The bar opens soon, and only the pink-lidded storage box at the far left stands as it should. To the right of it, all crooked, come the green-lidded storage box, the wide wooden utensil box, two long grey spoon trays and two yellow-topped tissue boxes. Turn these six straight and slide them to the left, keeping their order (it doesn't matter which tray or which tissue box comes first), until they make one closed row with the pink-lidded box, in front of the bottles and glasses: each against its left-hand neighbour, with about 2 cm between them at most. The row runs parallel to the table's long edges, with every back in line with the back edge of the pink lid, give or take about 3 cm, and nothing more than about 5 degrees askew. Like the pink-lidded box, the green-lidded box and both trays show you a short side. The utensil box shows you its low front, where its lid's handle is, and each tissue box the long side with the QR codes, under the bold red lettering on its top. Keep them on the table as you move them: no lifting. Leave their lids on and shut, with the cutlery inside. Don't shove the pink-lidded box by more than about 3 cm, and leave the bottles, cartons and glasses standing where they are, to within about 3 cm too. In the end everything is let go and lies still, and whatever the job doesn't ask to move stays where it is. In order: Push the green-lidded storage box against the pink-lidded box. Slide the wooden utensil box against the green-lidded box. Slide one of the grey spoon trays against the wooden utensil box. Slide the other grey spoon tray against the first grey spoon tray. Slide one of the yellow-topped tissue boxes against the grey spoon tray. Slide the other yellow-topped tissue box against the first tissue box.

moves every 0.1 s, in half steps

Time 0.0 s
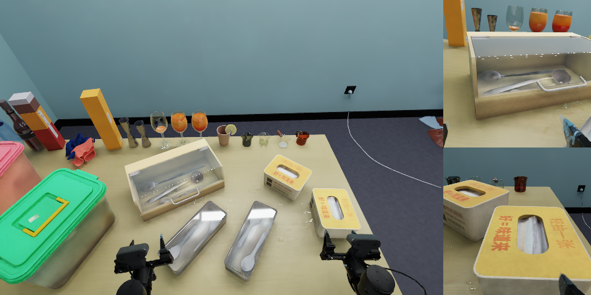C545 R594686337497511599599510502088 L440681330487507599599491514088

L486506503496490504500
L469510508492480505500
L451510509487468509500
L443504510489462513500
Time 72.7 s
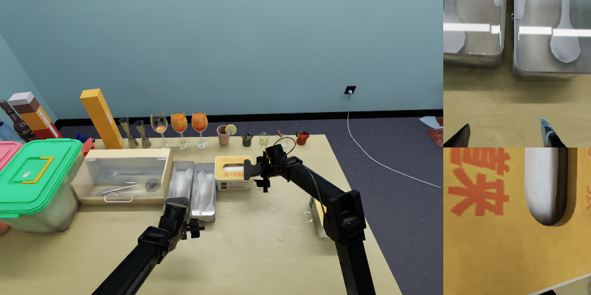C545 R534703409456577546504450587051 L465696347507581558599490502054

R541490460498518498500 L460464473516496503500
R550498445496528496500 L452464467516496505500
R554502439497534492500 L448464465516496507510
R552500441500534494500 L450464465514498507510
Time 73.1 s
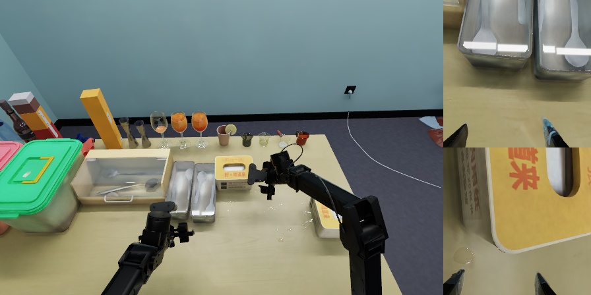C545 R539700398461577552516450585051 L456688342503573568600492505060

R554502441500534494504 L452464463516498507515
R556504441500536494500 L454464461516498505510
R556504441500536494506 L456466461516498507514
R556504441502536494500 L456464463516498507509
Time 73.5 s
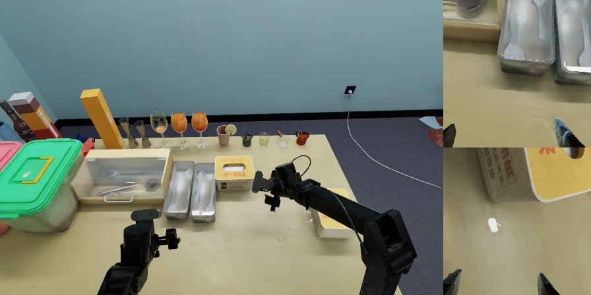C545 R546697386471575559531449580056 L446680335497564577600495508078

R558506440502536494506 L458464461516496507512
R558506440502536494500 L460464461516496507508
R558506440502536494506 L468472466514498507505
R558506440504536494500 L476476472512498505500
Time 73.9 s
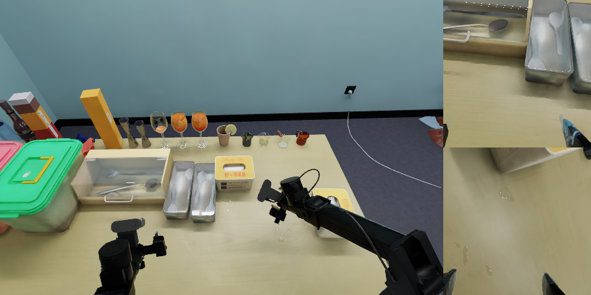C545 R551696375480573565543447573062 L438673328490555583599499513087

R556508437504534494506 L491490485
R556508437504534494500 L500498496
R558508438504534494506 L506504500
R560508436504536494500 L506502500
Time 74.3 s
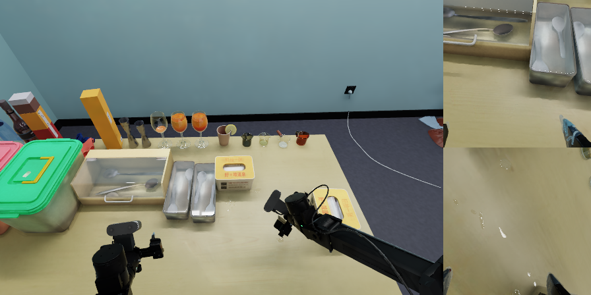C545 R558694361491569571557445561070 L437671327489552585599499513087

R560510436502536494506 L504502500
R560510434502536494500 L504502500
R564512434504536492505 L504502500
R566512434504536492500
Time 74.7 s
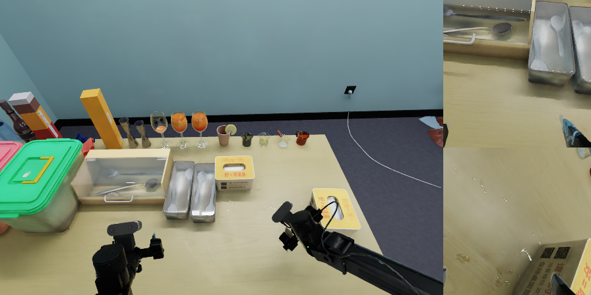C545 R564693348502566575568444548076 L437671327490553584599499513087

R568512436504536492500
R570512436506534492500
R576514439508534493500
R580514441509536491500
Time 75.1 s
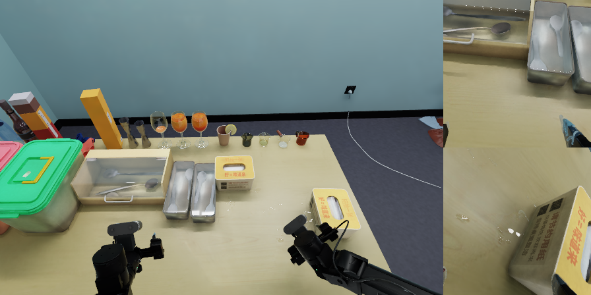C545 R573694337512563577577445533077 L437671327490553584599499512087

R582516447511538491500
R585518451513538491500
R566512470509528491500
R561514482509526491500
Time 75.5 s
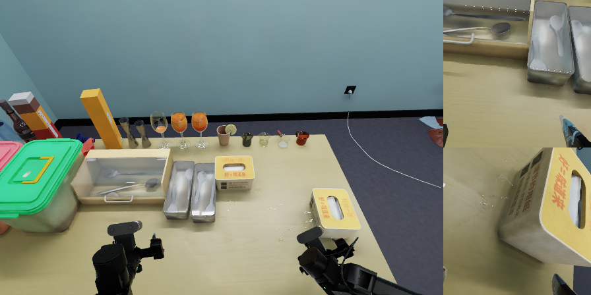C545 R582697329523559577582446517077 L437671327490553584599499512087

R559520484511526491500
R563522484511526489500
R549510491509520487500
R540508497507518486500
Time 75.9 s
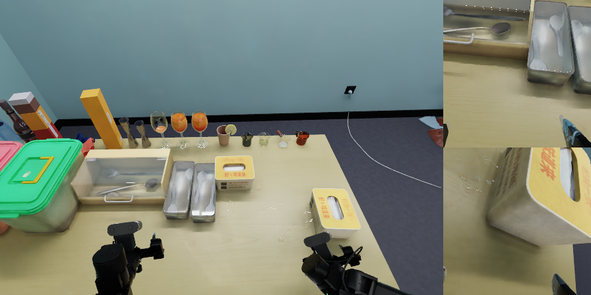C545 R587701327530556577585447506077 L437671327490553584599499512087

R540510501505516486500
R540514503505516488500
R536510502505514486500
R534508502503512486500
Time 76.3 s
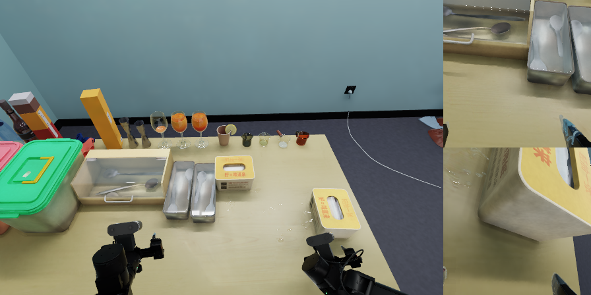C545 R590703328534555576586448500077 L437671327490553584599499512087

R534508500503514486500
R534508500503514486500
R534508498503512486500
R530502498503510486500
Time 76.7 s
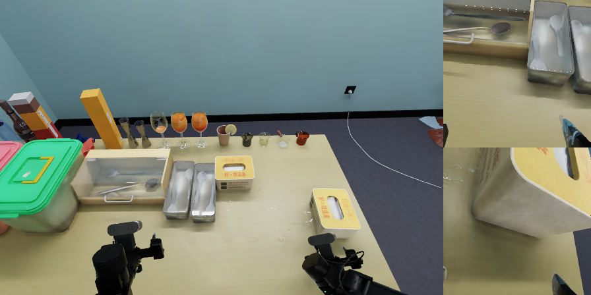C545 R592705329536555575586449495077 L437671327490553584599499512087

R526498498501508484500
R524496498501506484500
R524496498501506484500
R524496498501506484500
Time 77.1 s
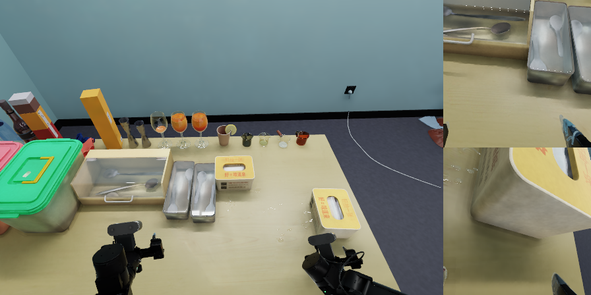C545 R592705329537554576586449494077 L437671327490553584599499512087

R526498496501506484500
R518498495499504488500
R512500497499502492500
R506500498
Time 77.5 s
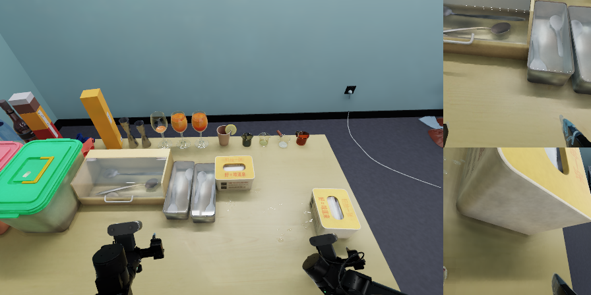C545 R595705328542552575582444493077 L437671327490553584599499512087

hold
hold
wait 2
R513500515496504502500
R528500528492506501500
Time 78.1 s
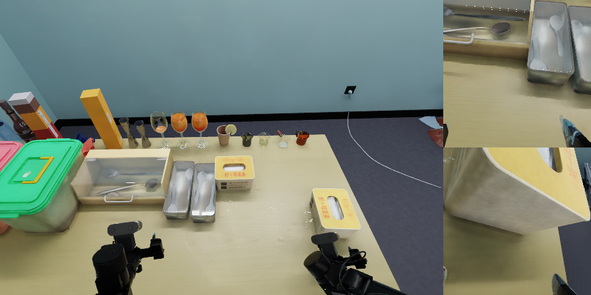C545 R598705330545552572581443490077 L437671327490553584599499512087

R533500544488506505500
R531500554486504507500
R521498555490500505500
R511498553494496506500
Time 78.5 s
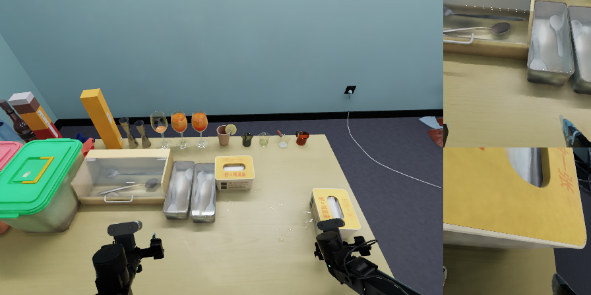C545 R605705338549558565581443490077 L437671327490553584599499512087

R507496553498486504500
R507494555502478504500
R510492565504464504500
R511494575504454502500
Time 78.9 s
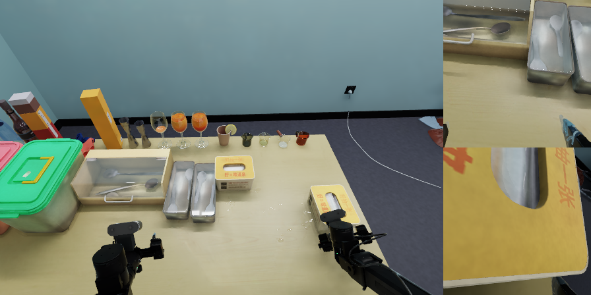C545 R610705347541560569583444500077 L437671327490553584599499512087

R507492583506448500500
R501488584506444500500
R492484590506444502500
R488482589508444503500
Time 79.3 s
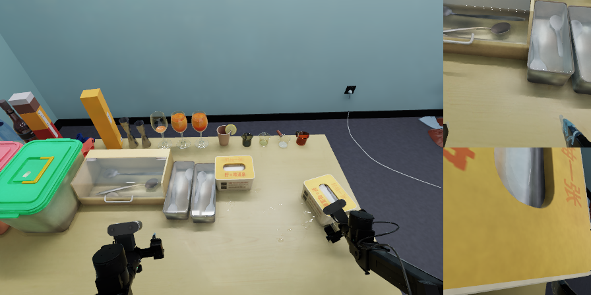C545 R614706360521561576579444523077 L437671327490553584599499512087

R482484589508446501500
R476484587508444501500
R473484584508446503500
R467484582506446502500
